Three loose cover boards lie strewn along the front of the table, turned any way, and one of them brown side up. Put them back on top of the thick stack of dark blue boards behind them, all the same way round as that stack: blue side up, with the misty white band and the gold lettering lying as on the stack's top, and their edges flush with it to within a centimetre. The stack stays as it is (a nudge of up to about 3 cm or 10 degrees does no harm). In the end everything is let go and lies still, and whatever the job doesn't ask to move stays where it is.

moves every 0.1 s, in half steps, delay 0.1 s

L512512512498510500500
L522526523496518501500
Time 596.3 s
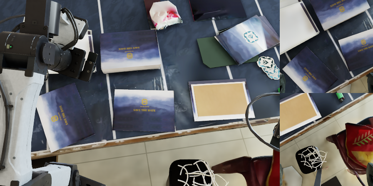C567 R595657286517588544593501463098 L466658339513590541594501467098

L537544536494530501491
L553556546496540501491
L548544542500536498495
L552544544502538498494
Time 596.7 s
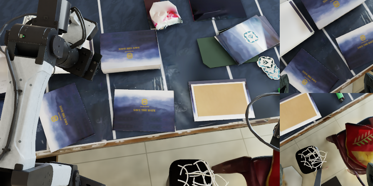C567 R595657286517588544593501463098 L470666343516593534590500456090

L554544543503542495494
L551540536503538495500
L553550535503540495494
L557552535503542495494
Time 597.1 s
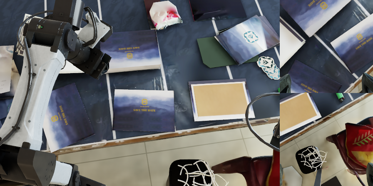C567 R595657286517588544593501463098 L477673347521594528581499441083

L554544529503538493500
L556552529503540493493
L559556524503542491493
L552550519503536491500
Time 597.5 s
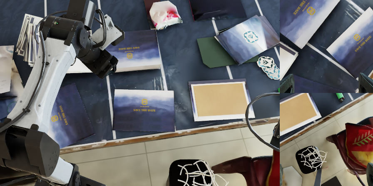C567 R595657286517588544593501463098 L484682350526594522569498428075

L556556519503538491494
L558560516502542489494
L555552513502538489500
L558558508502540489494
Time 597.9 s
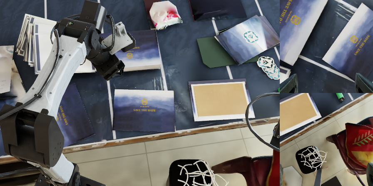C567 R595657286517588544593501463098 L491691352531594515555495417068

L560562504502542487494
L553554503502538489500
L555560499502538487500
L556564494502540486500
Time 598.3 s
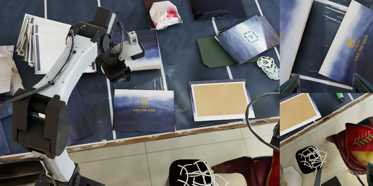C567 R595657286517588544593501463098 L498701351535593508539493408063

L551556491502538486500
L553562489502540486500
L552562485502540486500
L550558483502536486500
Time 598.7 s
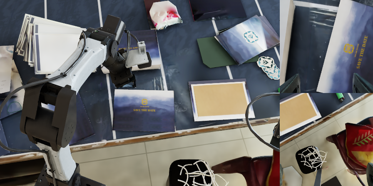C567 R595657286517588544593501463098 L504711349539592502523492403063

L546554482500532486500
L538546483500528486500
L532538484500524486500
L528534485500520486500
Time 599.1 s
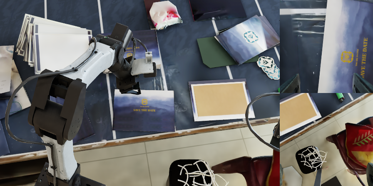C567 R595657286517588544593501463098 L509719347542591496508491401063

L526530483498518488500
L522522486498514490500
L518520489498510490500
L514520487497508492500
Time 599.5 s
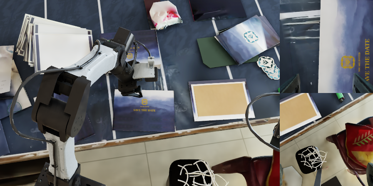C567 R595657286517588544593501463098 L511723346544590494502492400063

L512524488495506493500
L512526490495506493500
L512524488495506493500
L512516488495504493500
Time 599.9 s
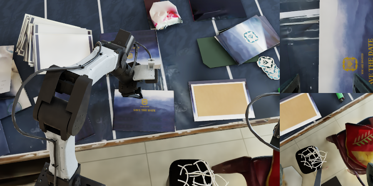C567 R595657286517588544593501463098 L512725346544589494500493400063

L512510488495504493500
L512508488495504493500
L510506488495504495500
L510508486495504495500
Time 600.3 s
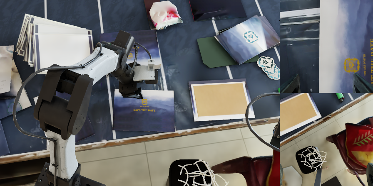C567 R595657286517588544593501463098 L512726346545589494500493400063

L510508486493504495500
L508508486495504495500
L505504491
L503500495
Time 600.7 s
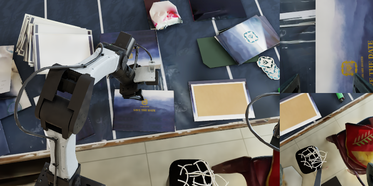C567 R595657286517588544593501463098 L513727344546588491498491400063

hold
hold
hold
hold
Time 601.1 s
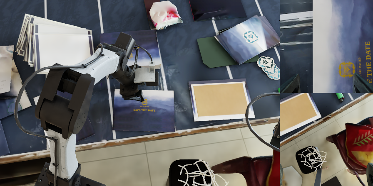C567 R595657286517588544593500463098 L513727344547588491498491400063

L498504502
L498510502
L498520502
L498530500
L498528498
L498520498
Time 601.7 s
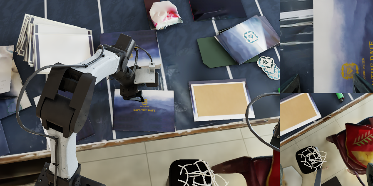C567 R595657286517588544593500463098 L513729344548588491498491400063

L498514488
L496514476
L492514457497498505500
L489512439495498507500
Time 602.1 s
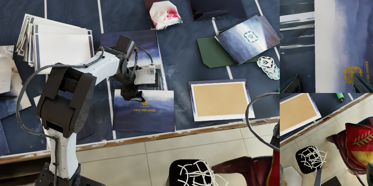C567 R595657286517588544593500463098 L514730344550586494497494400063

L489512423492496510500
L486510421490496510500
L483512424492494510500
L481512426492494512500
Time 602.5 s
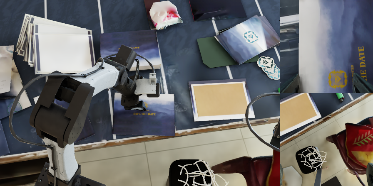C567 R595657286517588544593500463098 L515730335551586493495495400063

L481510424492494512500
L481510426492492512500
L481510438494492511500
L482510454494492511500
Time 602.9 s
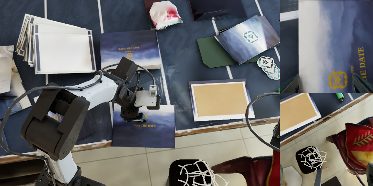C567 R595657286517588544593500463098 L515730324551585492494494400063

L481504485494492511500
L482498503494492511500
L482476513494492511500
L485456519496494511500
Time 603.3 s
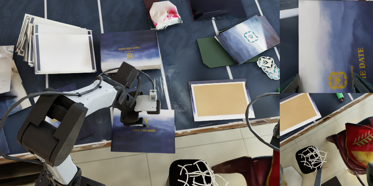C567 R595657286517588544593500463098 L515729321551586491495492400063

L488434514500494514500
L490420504503496518500
L495432470509500531494
L501448447515502540494
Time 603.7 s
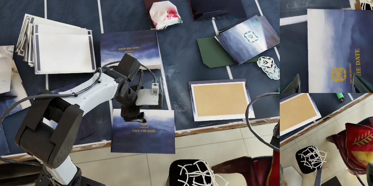C567 R595657286517588544593500463098 L515721323547588490495492400062

L496476432521502549495
L485494440527498552500
L478502455537494550500
L473506464543492547500
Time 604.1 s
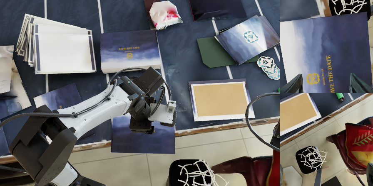C567 R595657286517588544593500463098 L519719309528596495486499401056

L471508471548490540500
L472504478553490535500
L477498486559490526494
L484490491564490519494
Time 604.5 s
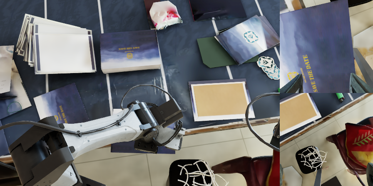C567 R595657286517588544593500463098 L517723299509599512479514403055

L491486497566492509495
L498482502569492500500
L503478506570494492500
L509474503569494486500
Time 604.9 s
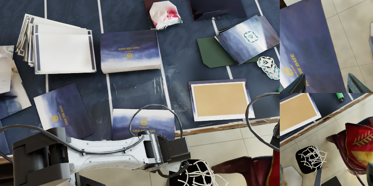C567 R595657286517588544593500463098 L516725292501593536470535411050

L514472502567496478500
L518472499566498472500
L518480497565500466500
L517486493563500463500
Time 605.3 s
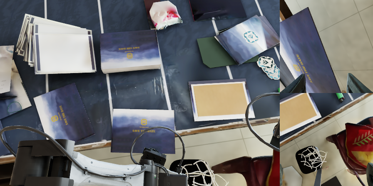C567 R595657286517588544593500463098 L518725287510580559466558426050

L513498496556500460500
L514502498548498459500
L513502502540496461500
L517490507530496464500
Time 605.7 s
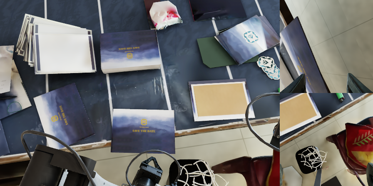C567 R595657286517588544593500463098 L518729283521565573468575443050

L514488512523494468500
L511488514520494472500
L507492515519494479500
L502494514517496483500
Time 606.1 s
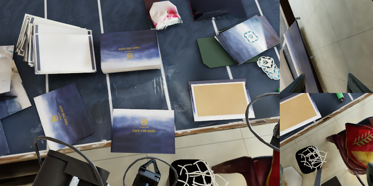C567 R595657286517588544593500463098 L519732282527558577474581448050

L502492514515496483500
L502492512516496485500
L502494512516496485500
L504490513516496485500
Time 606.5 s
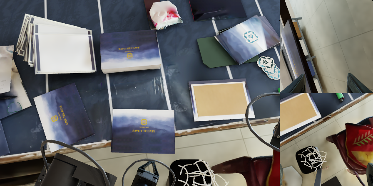C567 R595657286517588544593500463098 L518734282528556578476583449050

L502484514514496485500
L504478513514496485500
L504476513514496487500
L504476513514496489500
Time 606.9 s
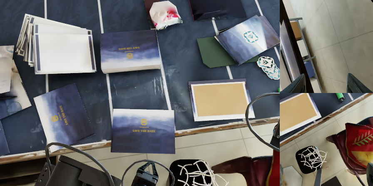C567 R595657286517588544593500463098 L518736282528556578477583449050

L503476516514496489500
L502478514513496492500
L502482512509498494500
L501488508508498497500
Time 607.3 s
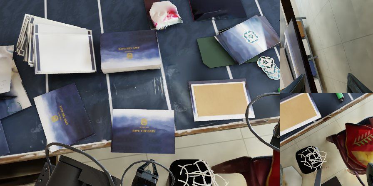C567 R595657286517588544593500463098 L519734283529552580481586452050

L501492504
L500496502
hold
hold
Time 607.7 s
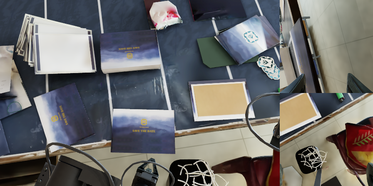C567 R595657286517588544593500463098 L519732284530549582483587454050

hold
R491512518502498510500 L507500515498500500494
R481524534503494520500 L514500532498500500494
R469538554505492532489 L518500548498500500495
R457552568505490542489 L527498548
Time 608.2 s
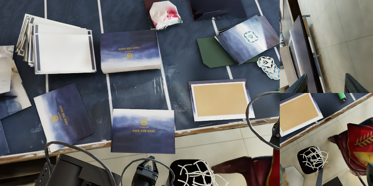C567 R595658288513589544593504464096 L518733287527549583481587455044

R458546562506490537494 L532496533497506496500
R450542563507490541493 L538496532495510495500
R446540564508492545493 L539498538495510495500
R451532555507492539500 L536498532495508495500
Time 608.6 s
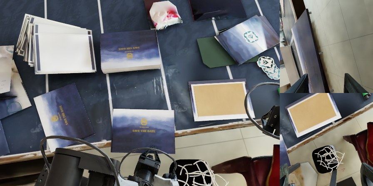C567 R589665296496589546592521468083 L520733296525548584481588456043

R444540554504492544493 L536492520495510493482
R439540555504492548493 L534490508493510493482
R447532546503494540500 L527494501493510493490
R443534546502494544493 L521486504493508493483
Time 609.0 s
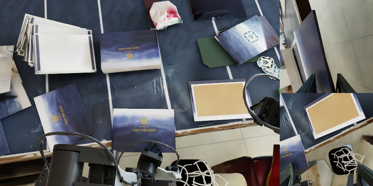C567 R583671304478586547588538472074 L522732300526548584480588456026

R437534547503494550493 L521478502494506491483
R425540549500492557489 L519470505492506491481
R419544549496490562493 L514480502490508500486
R418538545497492563490 L513478502487510506490
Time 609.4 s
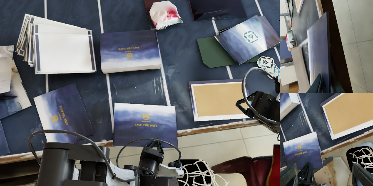C567 R575677311459579546578556473063 L524725303527541587488591460008

R420532540497492563493 L510482500482514513493
R426522531496494560489 L509478503479516518500
R433516526495494556493 L511464506481516518500
R441512520494496550500 L514450510484514513500
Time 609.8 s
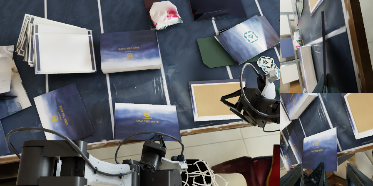C567 R565683317438567542562574474049 L525716306527543586489590459002

R438514519493496554495 L515440516483514507500
R434518518490496559495 L517430526482510499498
R447514511490496546500 L515446518485510496498
R449512509488496549500 L511460518477510486498
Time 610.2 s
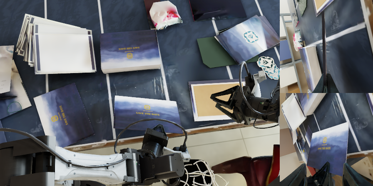C567 R557687320425553539545585472043 L526707310527549583486587453002

R447508509489496553500 L506472521468512477498
R440512506486494559500 L501460530464510466498
R440516504483494564500 L505446528462512456498
R448510503484494558500 L507434519467518449498
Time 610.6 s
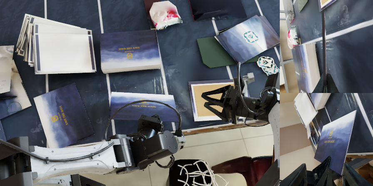C567 R551690322415538536527591469043 L522703316529557577495581442002

R458502501485496553500 L507426517470522444498
R472494501490498538500 L502416510478524441498
R481492497493498528500 L496410503484526442498
R487492496495498519500 L507432491490526455498
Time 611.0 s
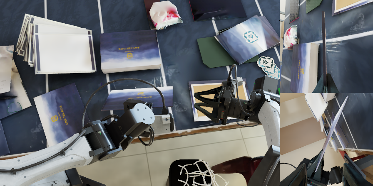C567 R546691322409523533511593464043 L517692322543558570515571432002

R491494495495498515500 L500438486497528458498
R491498495494498513500 L491438483499528460498
R491498495494498513500 L487440486503524461498
R491498495496500511500 L482426481513524459498
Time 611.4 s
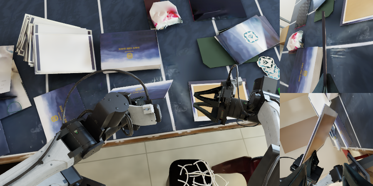C567 R545691322408520533507593463043 L511684324555551567527565429002

R493496497497500507500 L479428471517526458498
R495498497 L486440476517522467498
R500496500 L506450479494510456498
L525464479470502444498
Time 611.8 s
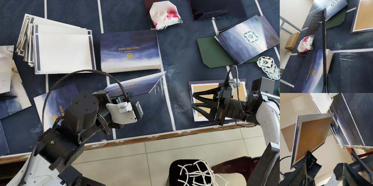C567 R544691322407517532503592461043 L503675323562538568537562431002

L526476485438488423498
L523474490419476408498
L523470490409468398498
L519470493402462393498
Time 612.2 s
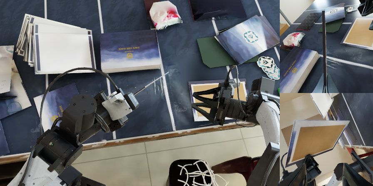C567 R544691322407517532503592461043 L504675322566539564560525424002

L517468495400460390498
L517468495397458388498
L517470495405462397498
L517468495415468405498
